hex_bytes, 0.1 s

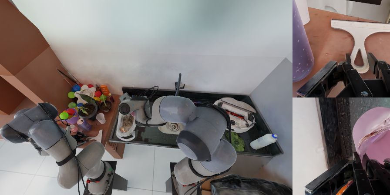R -117 810 604, 7 73 67, -15 68 -72, 9. L -568 1078 400, 83 51 24, 28 0 -96, 35. Camera 1058, -2 78 63, 100 3 0

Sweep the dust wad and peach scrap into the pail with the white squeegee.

86782C8407387ED873FFF7E97F680D7FC82980AFF3
